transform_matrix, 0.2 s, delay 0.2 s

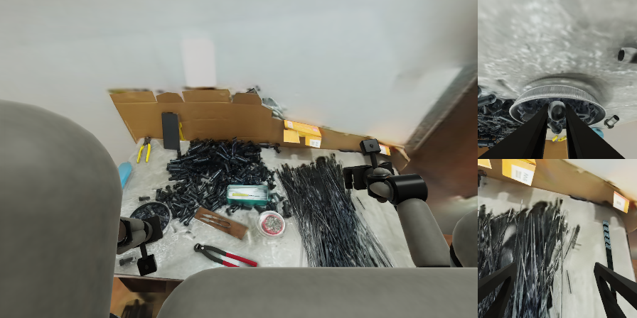R 519 -345 165, 74 -13 -66, 1 -98 20, 89. L 367 334 42, 39 15 -91, -34 94 1, 19. Base. Camera 67 62 700, 69 -1 -72, 0 -100 2
right matrix: 0.671 0.011 0.741 0.519 0.159 -0.979 -0.129 -0.345 0.724 0.205 -0.659 0.165; gripper: 0.089
left matrix: -0.857 -0.336 0.391 0.367 -0.302 0.942 0.147 0.334 -0.417 0.007 -0.909 0.042; gripper: 0.019
base: 0.000 0.000 0.000

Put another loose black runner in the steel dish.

right matrix: 0.671 0.010 0.741 0.519 0.159 -0.979 -0.131 -0.345 0.724 0.205 -0.658 0.165
left matrix: -0.853 -0.332 0.402 0.370 -0.300 0.943 0.143 0.335 -0.426 0.001 -0.905 0.042; gripper: 0.030
